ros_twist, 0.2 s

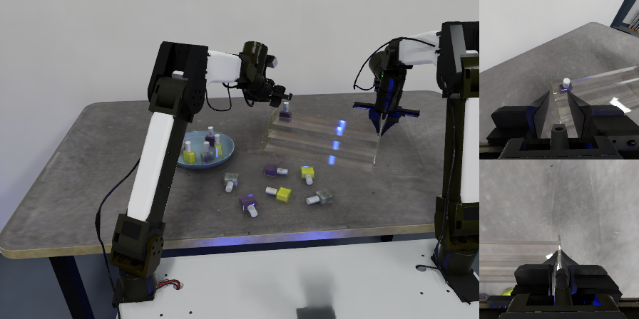R 417 -314 79, 17 -8 -98, -46 -89 0, 4. L 526 -28 139, 60 -50 -63, -64 -77 -1, 33. Camera -478 156 581, 84 -7 -53, -9 -100 -1

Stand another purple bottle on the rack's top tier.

right_twist: {linear: {x: 0.000, y: 0.000, z: 0.000}, angular: {x: 0.00, y: 0.00, z: 0.00}}
right_gripper: {position: 0.000}
left_twist: {linear: {x: -0.024, y: 0.107, z: -0.011}, angular: {x: 0.04, y: 0.03, z: -0.08}}
left_gripper: {position: 0.034}
